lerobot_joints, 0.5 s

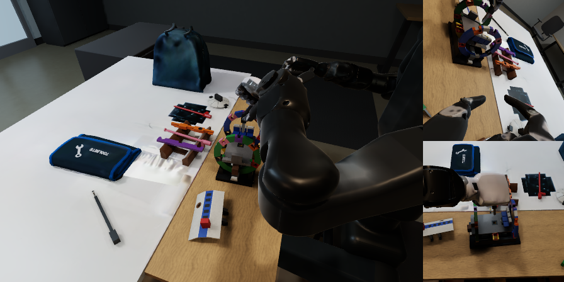R joints 6 -44 0 -31 -4 4 -2, 366 -246 186, 54 73 -41, 74 -18 65, 24, tips 9 92 176, 9 137 188, -6 89 119, -24 94 123, -44 99 121. L joints -76 45 -69 -21 43 -6 -30, 438 33 179, 51 2 -86, 10 -99 4, 14, tips -13 105 175, -12 145 177, 3 103 116, 23 104 115, 41 111 118. Camera 312 608 570, 28 -72 -63, -93 -36 0
{"right_j1.pos": 6.0, "right_j2.pos": -43.7, "right_j3.pos": 0.3, "right_j4.pos": -30.9, "right_j5.pos": -3.7, "right_j6.pos": 3.8, "right_j7.pos": -2.3, "right_grip.pos": 29, "right_thumb_x.pos": 9.2, "right_thumb_y.pos": 92.5, "right_thumb_z.pos": 175.9, "right_index_x.pos": 9.2, "right_index_y.pos": 137.1, "right_index_z.pos": 188.5, "right_middle_x.pos": -5.8, "right_middle_y.pos": 89.1, "right_middle_z.pos": 118.7, "right_ring_x.pos": -24.1, "right_ring_y.pos": 94.1, "right_ring_z.pos": 123.4, "right_little_x.pos": -43.8, "right_little_y.pos": 98.6, "right_little_z.pos": 121.4, "left_j1.pos": -76.1, "left_j2.pos": 44.6, "left_j3.pos": -69.3, "left_j4.pos": -21.2, "left_j5.pos": 42.6, "left_j6.pos": -6.1, "left_j7.pos": -29.5, "left_grip.pos": 16, "left_thumb_x.pos": -13.2, "left_thumb_y.pos": 105.4, "left_thumb_z.pos": 174.7, "left_index_x.pos": -12.1, "left_index_y.pos": 144.7, "left_index_z.pos": 177.5, "left_middle_x.pos": 3.4, "left_middle_y.pos": 103.4, "left_middle_z.pos": 116.2, "left_ring_x.pos": 22.6, "left_ring_y.pos": 103.8, "left_ring_z.pos": 115.3, "left_little_x.pos": 40.6, "left_little_y.pos": 111.5, "left_little_z.pos": 117.8}

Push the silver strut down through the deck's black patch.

{"right_j1.pos": 8.3, "right_j2.pos": -44.3, "right_j3.pos": -0.7, "right_j4.pos": -31.4, "right_j5.pos": -8.1, "right_j6.pos": 3.3, "right_j7.pos": -4.0, "right_grip.pos": 35, "right_thumb_x.pos": 9.3, "right_thumb_y.pos": 92.8, "right_thumb_z.pos": 175.8, "right_index_x.pos": 9.3, "right_index_y.pos": 136.3, "right_index_z.pos": 188.2, "right_middle_x.pos": -5.8, "right_middle_y.pos": 89.2, "right_middle_z.pos": 118.7, "right_ring_x.pos": -24.1, "right_ring_y.pos": 94.1, "right_ring_z.pos": 123.3, "right_little_x.pos": -43.8, "right_little_y.pos": 98.6, "right_little_z.pos": 121.4, "left_j1.pos": -75.4, "left_j2.pos": 43.5, "left_j3.pos": -70.7, "left_j4.pos": -20.3, "left_j5.pos": 43.8, "left_j6.pos": -5.8, "left_j7.pos": -30.0, "left_grip.pos": 0, "left_thumb_x.pos": -13.2, "left_thumb_y.pos": 105.2, "left_thumb_z.pos": 174.7, "left_index_x.pos": -12.1, "left_index_y.pos": 144.8, "left_index_z.pos": 177.5, "left_middle_x.pos": 3.4, "left_middle_y.pos": 103.4, "left_middle_z.pos": 116.2, "left_ring_x.pos": 22.6, "left_ring_y.pos": 103.8, "left_ring_z.pos": 115.3, "left_little_x.pos": 40.6, "left_little_y.pos": 111.5, "left_little_z.pos": 117.8}
